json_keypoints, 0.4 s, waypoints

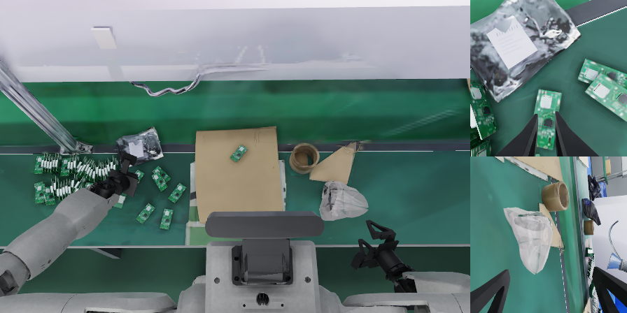R 257 -355 169, 81 34 -47, 53 -10 84, 84. L 472 418 51, 56 -16 -82, -36 -93 -5, 17. Camera 32 43 1345, 37 1 -93, 1 -100 0
{"right": {"points": [159.8, -396.0, 225.6, 229.7, -349.4, 125.4, 284.7, -359.9, 212.6]}, "left": {"points": [405.1, 437.6, 148.9, 465.1, 400.5, 50.1, 478.3, 435.2, 52.1]}}

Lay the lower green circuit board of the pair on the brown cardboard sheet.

{"right": {"points": [159.8, -396.0, 225.6, 229.4, -349.4, 124.9, 285.1, -360.1, 213.3]}, "left": {"points": [409.0, 439.4, 153.6, 461.3, 387.8, 52.8, 486.9, 450.7, 56.8]}}
